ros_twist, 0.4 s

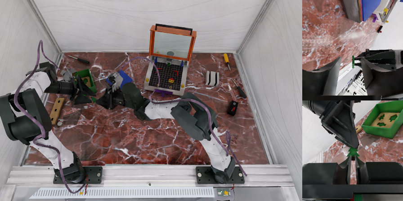R 306 233 134, 34 93 -12, 77 -35 -53, 9. L 329 276 130, 29 -71 -64, 26 -59 77, 44. Camera -120 2 857, 51 -1 -86, 0 -100 1

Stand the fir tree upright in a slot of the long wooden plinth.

right_twist: {linear: {x: -0.001, y: 0.001, z: 0.001}, angular: {x: 0.00, y: 0.00, z: -0.01}}
right_gripper: {position: 0.000}
left_twist: {linear: {x: 0.000, y: -0.002, z: 0.003}, angular: {x: 0.00, y: -0.01, z: 0.00}}
left_gripper: {position: 0.000}
